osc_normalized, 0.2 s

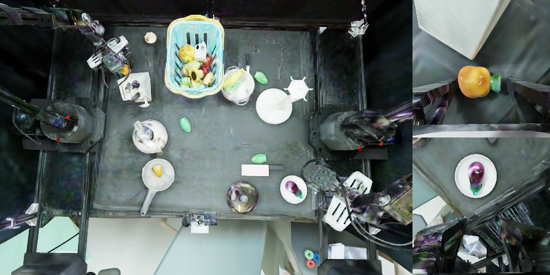R -211 -358 145, -10 -4 -99, 78 -62 -5, 38. L 223 326 21, -28 -22 -94, -64 77 1, 61. Camera -101 7 717, 10 -1 -99, 3 -100 1

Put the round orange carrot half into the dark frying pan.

[0.000, 0.000, 0.000, 0.000, 0.000, 0.000, -0.25, -0.003, -0.003, 0.000, 0.000, 0.000, 0.000, -0.99]
